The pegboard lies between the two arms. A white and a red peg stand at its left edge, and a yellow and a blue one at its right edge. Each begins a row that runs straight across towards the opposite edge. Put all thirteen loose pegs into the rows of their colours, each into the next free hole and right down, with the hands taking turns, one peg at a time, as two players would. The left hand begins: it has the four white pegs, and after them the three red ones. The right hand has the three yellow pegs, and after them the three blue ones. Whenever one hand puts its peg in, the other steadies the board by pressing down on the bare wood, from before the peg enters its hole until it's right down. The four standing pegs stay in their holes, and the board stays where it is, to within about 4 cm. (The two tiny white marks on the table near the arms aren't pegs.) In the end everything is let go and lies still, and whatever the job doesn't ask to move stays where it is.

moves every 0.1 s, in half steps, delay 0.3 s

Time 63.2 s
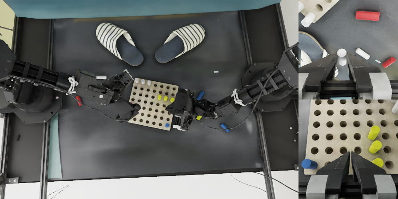C578 R516711284431571514519500598000 L467698306506590544424533444012

R504508502 L616480509425468413490
R504508502 L616482505417474425490
R504508502 L596484508425480443490
R506508502 L568484506444488464490
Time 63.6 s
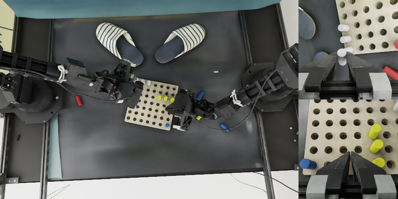C578 R516712284430570514519500598000 L488698306553581526470547417012

R506508502 L568480500446496469490
R506508502 L562484498455502475490
R508508503 L554484503461500478490
R508510503 L532498506479500487490
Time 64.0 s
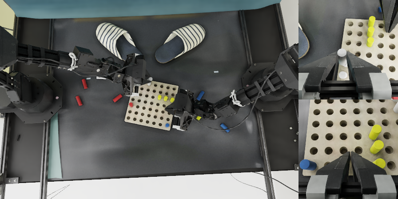C578 R515712284430570514519500598000 L502698306574567503494511401012

R508510503 L516512505491500491490
R506508500 L506526506
R506508500 L500538506498498498490
R508508501 L497532508
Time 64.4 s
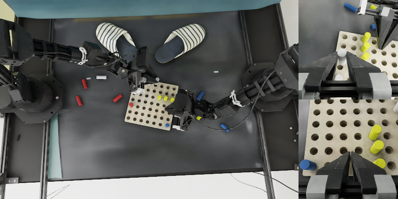C578 R515712284430570514519500598000 L508700305580560490494491401012

R508510503 L500520506
R508510503 L504504506
R508510503 L504496504
R506508502 L506490504
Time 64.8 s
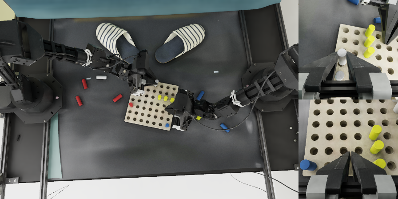C578 R515712284430570514519500598000 L508707306579560490494490401012

R508508503 L504490504
R508508503 L504490502
R506508502 L506490502
R506508500 L506490504
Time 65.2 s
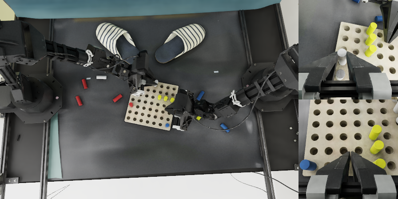C578 R515712284429570514519500598000 L508708306579560490495490401012

R508508503 L504492504
R508508503 L504492502
R506508502 L504492500
R508508503 L504494498
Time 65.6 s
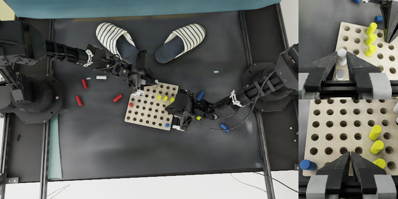C578 R515712284429570514519500598000 L508708306580559490495490401012

R508510501 L504494500
R506508502 L504494500
R508508503 L502494500
R508508503 L504494500
R506508502 L502494500
R508508503
R506508502
R508510501
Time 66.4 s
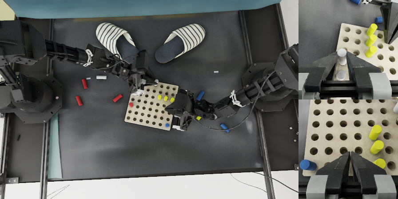C578 R515712284429570514519500598000 L508707306580559490495490401012

R508510501
R508508503 L498506498500500502490
R508510503 L496512498500500504490
R506508502 L496514496500502506490
R508508503 L496516498
R506508502 L496516496
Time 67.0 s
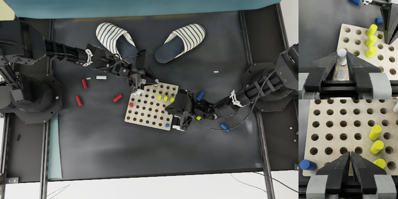C578 R515712284429570514519500598000 L508707306580559490495490401012

R508508503 L496516498
R506508502 L496516496
R506508500 L496516496
R506508502 L496516496
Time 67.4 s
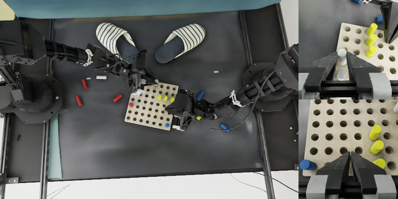C578 R515712284429570514519500598000 L508707306580560490495490401012

R508508503 L496516496
R508508503 L496512498
R506508502 L498508500
R506508502 L498504498
R508508503
R508508503 L498504498
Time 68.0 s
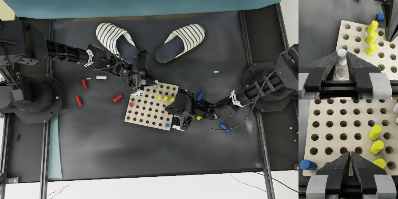C578 R515712284429570514519500598000 L507709306579561489495490401012

R508508503 L498504500
R508508503
R506508502 L498504500
R508510503
R508510503 L498504500
R508508503 L498504500
R506508502
R508510503
R506508502
R508508503 L500506504502498502490
R508508503 L501506510502496500490
R506508502 L499512508
R506508500 L501508508
R506508502 L500508502498498500490
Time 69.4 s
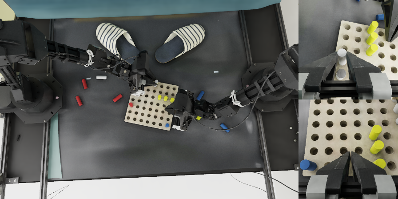C578 R515712284429569514519500598000 L508709306579561490495490401012

R508508503 L498508496496500500490
R506508500 L500502496
R508506503
R508508503
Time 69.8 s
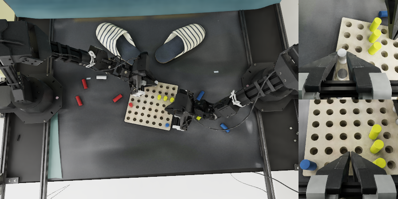C578 R515712284429569514519499598000 L508712306579561490496490401012

R506508500 L498504498
R506508500
R508508503
R508508501
R506508502 L498504500
R508506503
R506508502
R506508502 L498504500
R508508503
R506508502 L498502500498500500518
R506506500 L498504502498500500518
R508506503 L500500498498500500514
R506508500 L502494500
